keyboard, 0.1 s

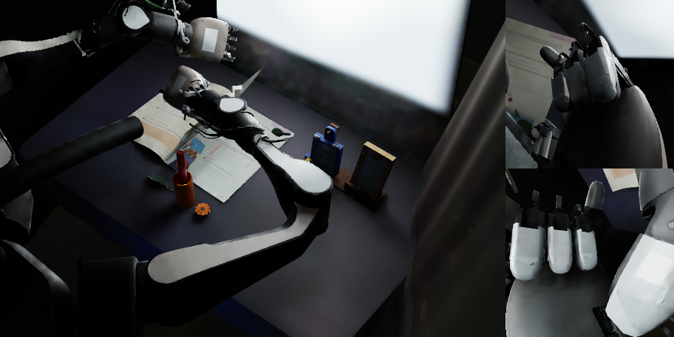R -125 938 913, -9 98 20, 70 21 -68, 42, tips 21 102 75, 23 35 83, 9 71 10, 26 66 -2, 39 65 -17. L -106 876 1052, -3 97 23, 100 3 -1, 36, tips 37 -95 77, 35 -30 81, 25 -66 19, 40 -65 2, 52 -63 -12. Camera 1119, 0 79 62, 100 0 0

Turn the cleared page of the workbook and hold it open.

R> x3 L> d13 f2 s2 e3 j1 z13 thumb 0 -1 0 index 0 1 0
